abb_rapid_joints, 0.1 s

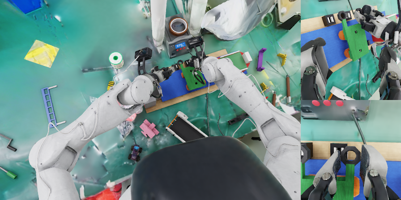R joints -48 -46 45 -81 -36 19 47, 557 -293 68, 59 6 -80, 11 -99 0, 28. L joints 23 -72 -13 -88 -24 35 -15, 486 -122 208, 44 -66 -61, -19 -73 65, 70. Camera 193 25 1044, 21 -5 -98, -25 -97 0
T_ROB_R: MoveAbsJ [-48.3,-46.4,44.5,-81.4,-36.3,19.1,47.1], vmax, fine, tool0;
T_ROB_R: g_MoveTo 28.3;
T_ROB_L: MoveAbsJ [23.2,-72.3,-13.2,-87.5,-23.9,34.9,-14.7], vmax, fine, tool0;
T_ROB_L: g_MoveTo 69.8;

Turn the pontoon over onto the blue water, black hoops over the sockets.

T_ROB_R: MoveAbsJ [-48.1,-47.3,43.9,-82.2,-36.9,20.1,47.6], vmax, fine, tool0;
T_ROB_R: g_MoveTo 0.0;
T_ROB_L: g_MoveTo 70.2;
